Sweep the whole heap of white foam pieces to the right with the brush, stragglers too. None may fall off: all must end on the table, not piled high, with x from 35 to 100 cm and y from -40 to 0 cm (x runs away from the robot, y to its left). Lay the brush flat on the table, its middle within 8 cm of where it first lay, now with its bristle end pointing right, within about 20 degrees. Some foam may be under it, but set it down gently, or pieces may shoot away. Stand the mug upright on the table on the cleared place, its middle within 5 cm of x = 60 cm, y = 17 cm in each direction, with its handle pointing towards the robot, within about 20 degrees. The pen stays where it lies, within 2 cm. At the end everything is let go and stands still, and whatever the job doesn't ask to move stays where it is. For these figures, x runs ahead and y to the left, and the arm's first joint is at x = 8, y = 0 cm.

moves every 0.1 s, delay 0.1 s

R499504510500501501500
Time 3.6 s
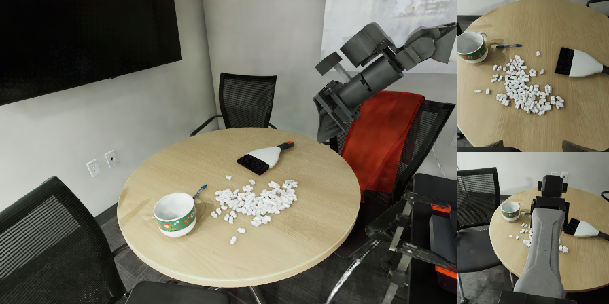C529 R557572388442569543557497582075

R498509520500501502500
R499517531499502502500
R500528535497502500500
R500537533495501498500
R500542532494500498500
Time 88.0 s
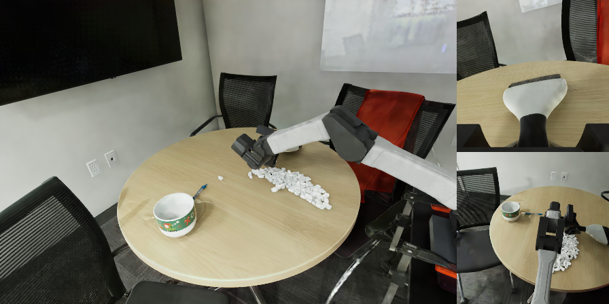C529 R533627460548522585583519448034

R492526495493496505500
R494519496495497504500
R496511497496498504500
R497509498497499504500
R497509498497499503500
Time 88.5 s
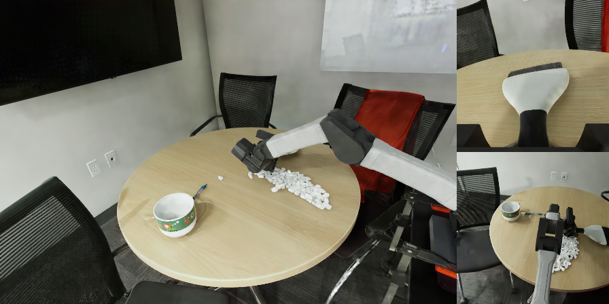C529 R531633459545528585584519450034

R498508498498499503500
R499506498
R500504499
R501503499
R502503499
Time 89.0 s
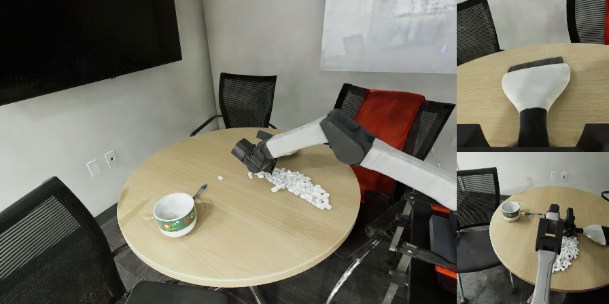C529 R530634459543531585584521450034

R503502499
R503502499
R503501499
R502499500
R502498500
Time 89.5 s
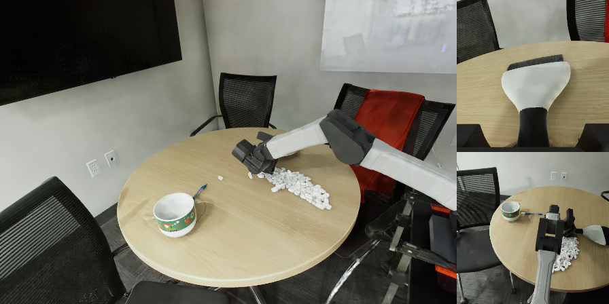C529 R530636458542531585584521450034

R501498500
R501497500
R501497501
R501497501
R501497501
R501497501
R501497501
R501497500
R501497500
R501497500501501499514
R501497501501501499512
R500497501500500500508
R498498501
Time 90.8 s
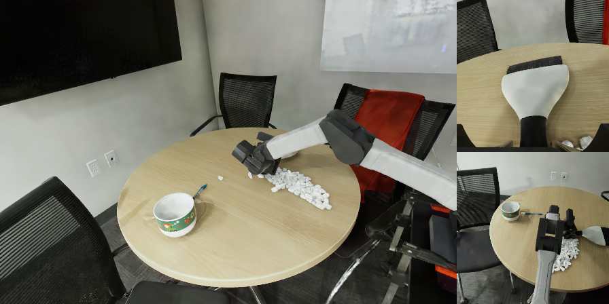C529 R531635458543530585584520450047

R498499501
R498499501
R498499501
R498499500
R498491500
R498482500
R498467500
R495452500501498502500
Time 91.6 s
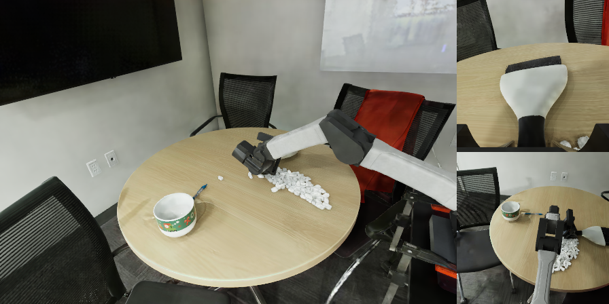C529 R532636458544531584585517450045

R487442498504493504500
R482440493504489504500
R480454481502482498500
R479474473499477493500
R480490467497473487500
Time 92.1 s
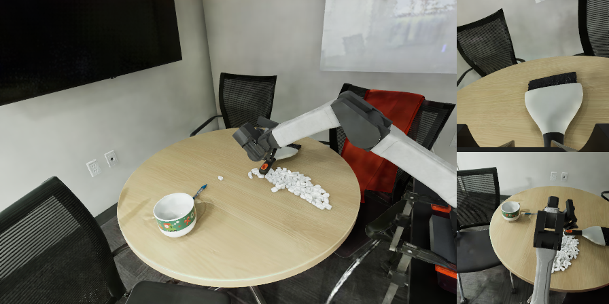C529 R526617457532527591587530461046

R481495467496472485500
R481492469497471485500
R479486471499471488500
R477481471501471490500
R475481470501471491500
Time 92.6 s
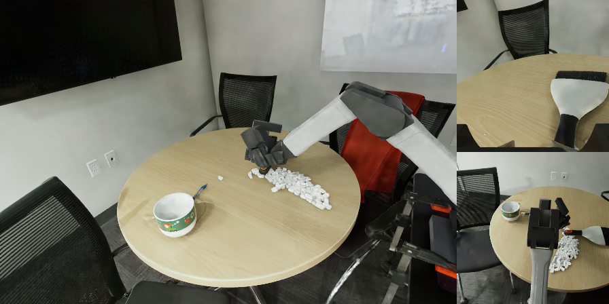C529 R517615446502525597597521492046

R475483469501470491500
R474484469502470492500
R474483469502470493500
R474483468502470493500
R473482468503470495500
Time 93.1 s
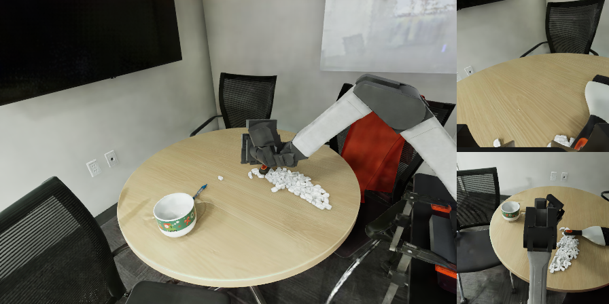C529 R508610435470525592595514527046

R473480467503470496500
R473481466503470496500
R474481466503470496500
R474481465504470496500
R475482464504470496500
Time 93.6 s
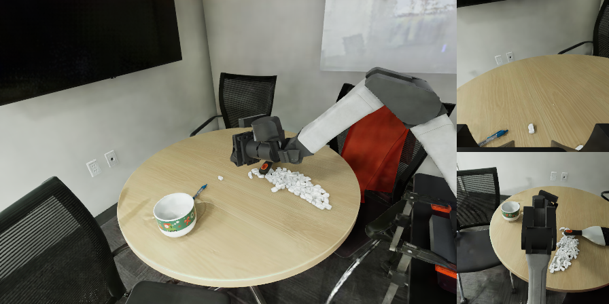C529 R497605425441525577581510558046

R473486461504470496500
R472489459503470496500
R468491457503470497500
R465489458504471499500
R470487468504478501500
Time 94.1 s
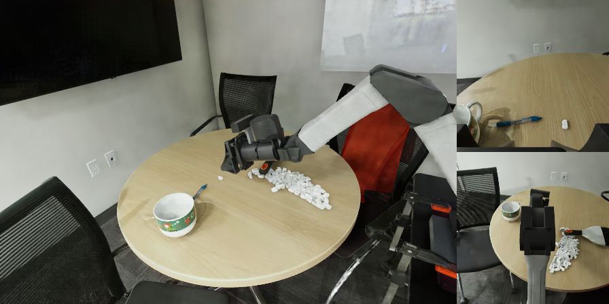C529 R488604412420528553557505582046

R472497467503478499500
R472509466502477497500
R476512471502481497500
R475517468502480496500
R472517464502478495500
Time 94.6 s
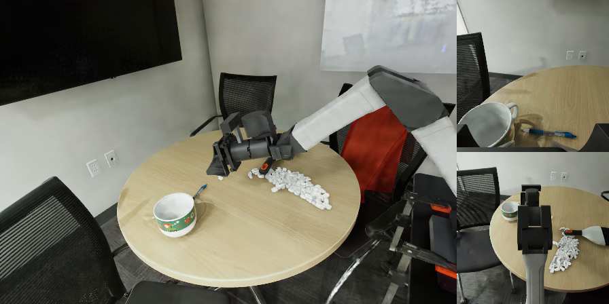C529 R478600401409526532534502594046

R476514470502481497500
R475513467502480498500
R473514466502478497500
R477514471502481497500
R477514467502480497500
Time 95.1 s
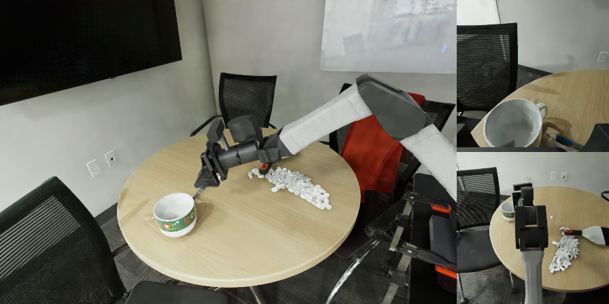C529 R468603389405529507508500600046

R476514466502479497500
R478512470502481498500
R480513471502482499500
R483513474502484499500
R484514477502486499500
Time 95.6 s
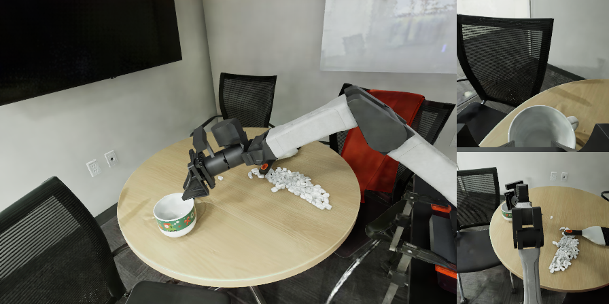C529 R460604380406531489488499599046

R487514479502487498500
R489513483501489498500
R491512486501491499500
R492512488501492499500
R493513488501493499500
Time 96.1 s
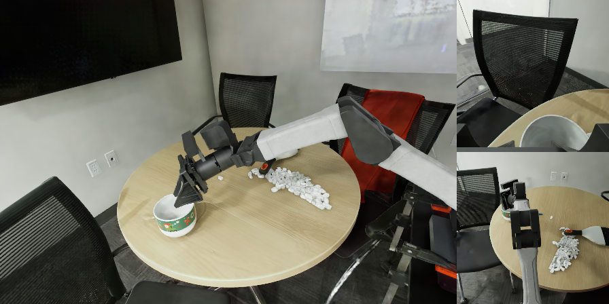C529 R456605374408532477476498597046

R493513487501493499500
R493514487501493498500
R494514488501494498500
R496513492501496499500
R498513494500497499500
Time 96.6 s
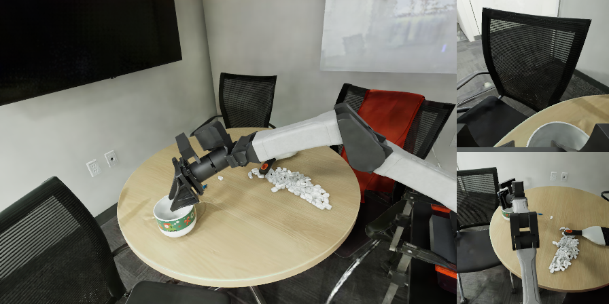C529 R454605371410533472469497595046

R499513496
R499513496
R499513497
R499512497
R500508497
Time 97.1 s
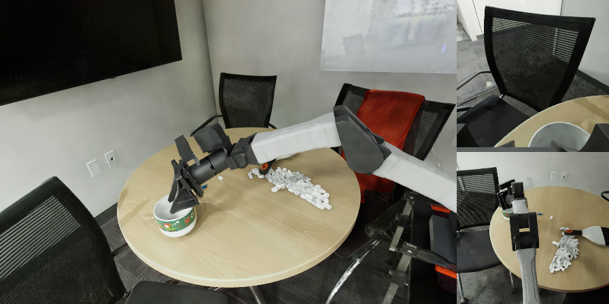C529 R453607370410533471468498595046

R500502498
R500498499
R500498500
hold
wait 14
R499504499500500500486
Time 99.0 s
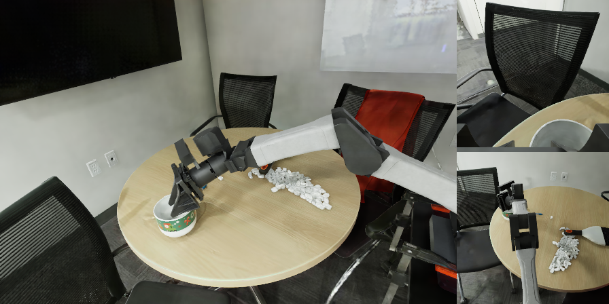C529 R453609370411534470467498594046

R499509499500500500486
R498515499
R498520498500500500505
R499525497
R500529496
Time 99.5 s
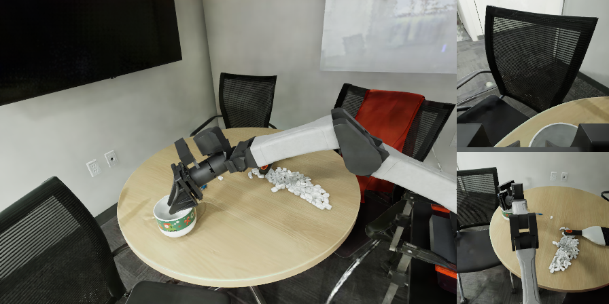C529 R452608370410531470467496594032

R502531496499500496500
R502532496499500496500
R502531496499500497500
R502531496499500497500
R503531495499500496500
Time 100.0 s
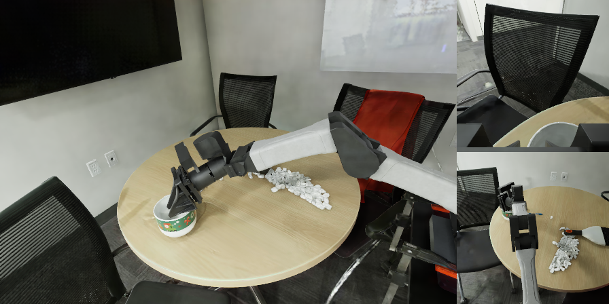C529 R451611370410530470467495594032

R504532495499500495500
R504530495499500495500
R504528496499501495500
R504526496499501496500
R504525497499501496500
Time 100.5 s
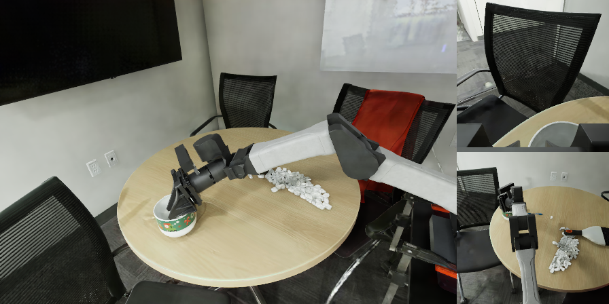C529 R451613370410530470467495594032

R504523497499501496500
R503516499499501497500
R501507501
hold
R499497501
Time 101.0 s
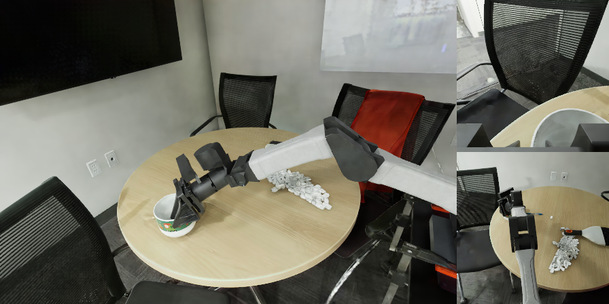C529 R453619368411534469467498594032

R500497501
R500497501
hold
R500497500
R500498500
R500498500
R500498500
R500498500
R500498500
R500498500
R500498500
R500498500
R500498500
R500498500
R500498500
R500497501
R500497500500500500468
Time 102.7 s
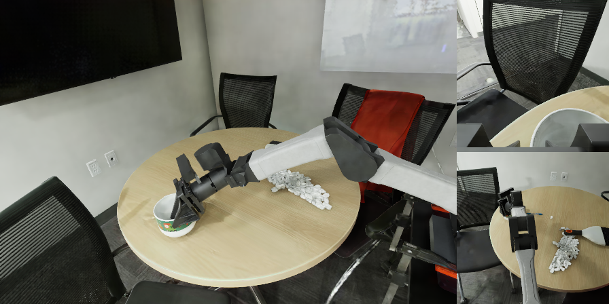C529 R452620368411534470467498594032

R500497500500500500468
R500497500500499500483
R500497501500499500490
R500497501500500500490
R500497501500500500490
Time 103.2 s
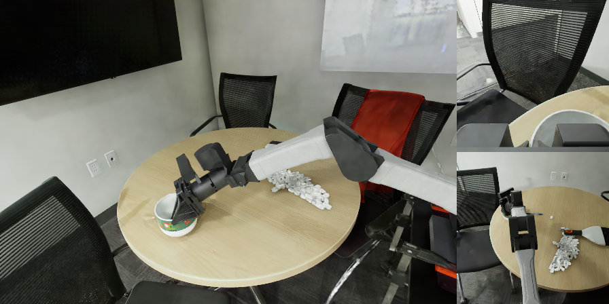C529 R452619369411534470467498595010

R503498497500503500490
R506498493500506500490
R512498486500512500490
R516499480499516499491
R518499476497519499491
R519499475496521499491
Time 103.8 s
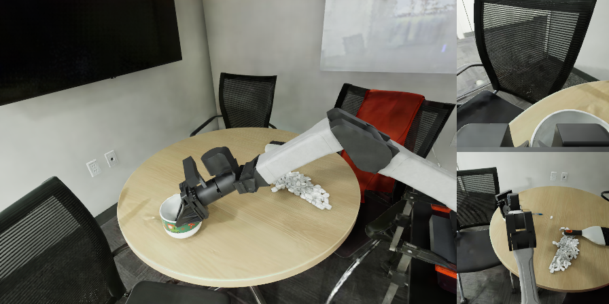C529 R456619366407533481478495597010

R517499479496523499491
R516500484496524499491
R511499493496526499491
R509500500496527500491
R507499506496529500491
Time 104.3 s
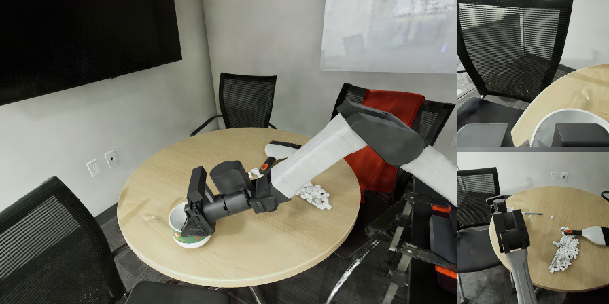C529 R461619358406533505504495600009

R507500509496530500491
R507500511497530501491
R507500514497530501491
R507500515497531501491
R506501517498531501491
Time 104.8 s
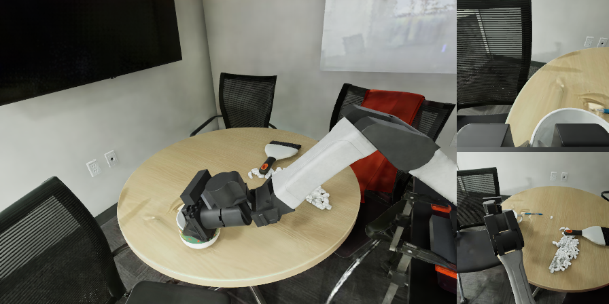C529 R463619359413535535536496593009

R505501517499531503492
R503501518500531504492
R505501519500531503492
R506501520500531504492
R508501521501531505492
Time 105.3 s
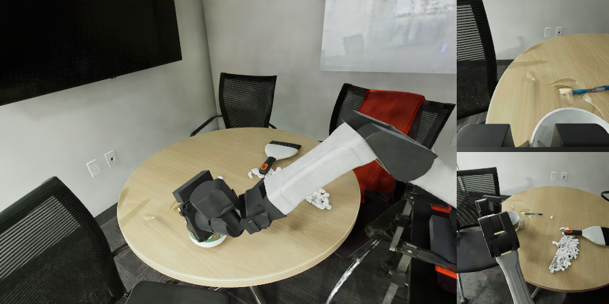C529 R465619364431538562566496575009

R509501521502531505492
R516501522502531504492
R522501524502531505492
R528501526503529506492
R527500526504525508492
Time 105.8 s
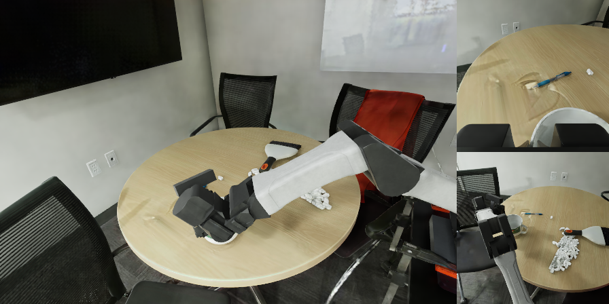C529 R471619370458539582587493549009

R525500523504521507492
R517501517503515505492
R516502516502513503492
R514502516501511503492
R513501516501511504492
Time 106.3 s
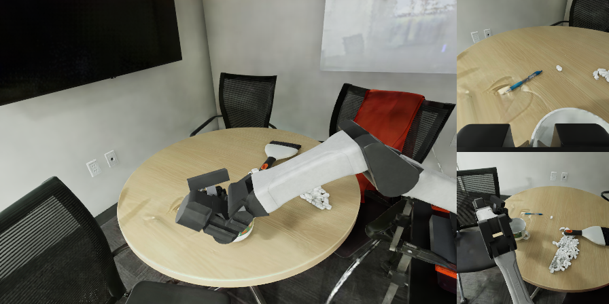C529 R480619374474536589595495530009

R511501516502510504492
R510502516502509503492
R508502515502508503492
R508502514502508502492
R508502514502508502492
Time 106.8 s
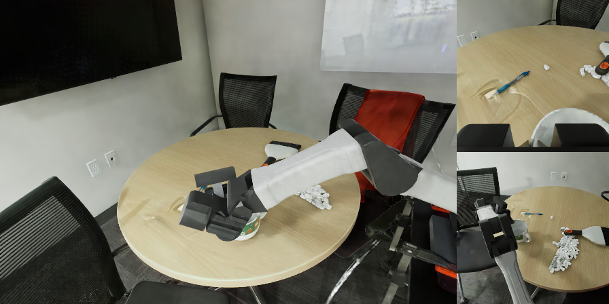C529 R484619376481536591598496522009

R506502513502508502492
R502501512503506503492
R500502511503505503492
R499502510503504503492
R499502510503504503492
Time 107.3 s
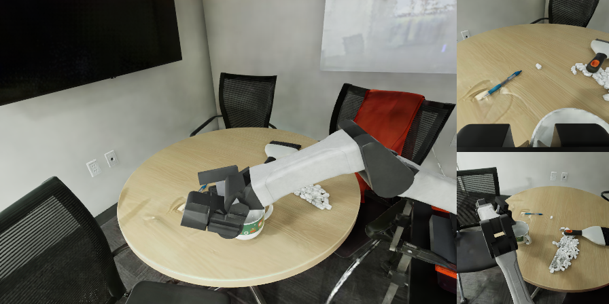C529 R487619377486537592598496517009

R498502510503503502492
R498502510503503502492
R499502509503503501492
R500502508502502501492
R501502505
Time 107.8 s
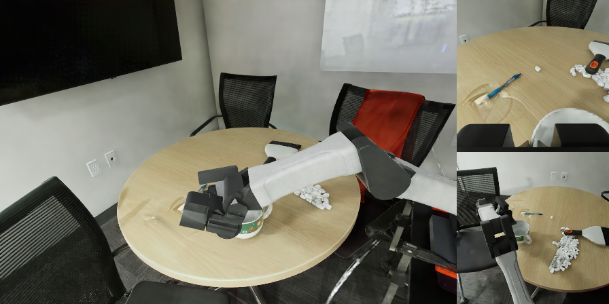C529 R486618379487535593599497515009

R501503502
R502504500
R501504499
R502504498
R502504498
R502504499
R502504498
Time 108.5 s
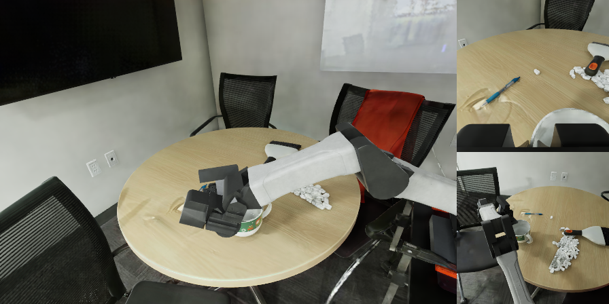C529 R486618380488533594599499513009

R501504498
R501504497
R501504497
R501503497499499499524
R501503497499499499524
R501503497498499499520
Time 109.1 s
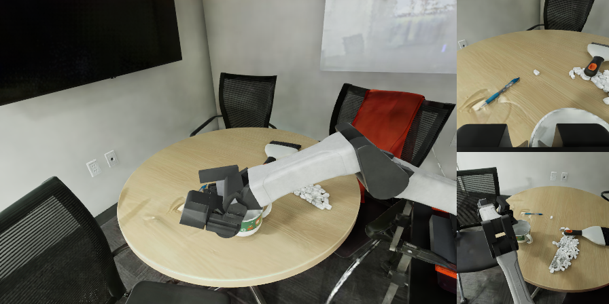C529 R487619380488533594599498513022

R497497497
R496497498
R496497498
R496496498
R496497498
R497489498
R497481498
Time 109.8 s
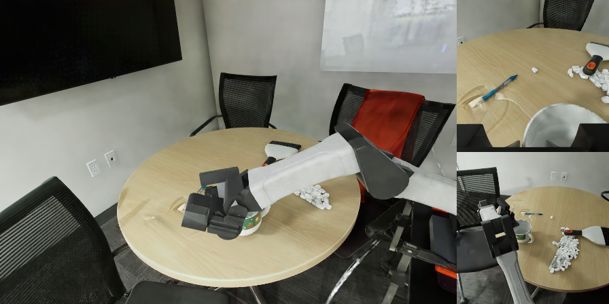C529 R487620380489534593599496514032

R497467499
R496454501501500503500
R497452504501496504500
R498455506500493503500
R508466509498487497500
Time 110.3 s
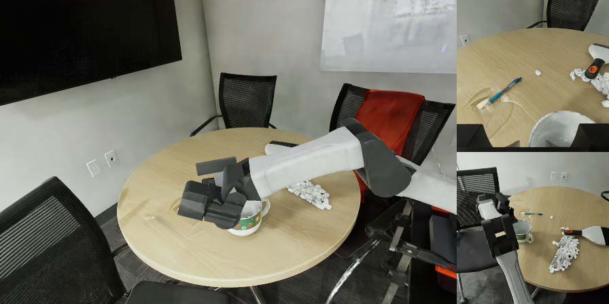C529 R486613379485537592599497517032

R512472514497483493500
R517480516496479489500
R518486515496477487500
R517489512496475487500
R514489510496474489500
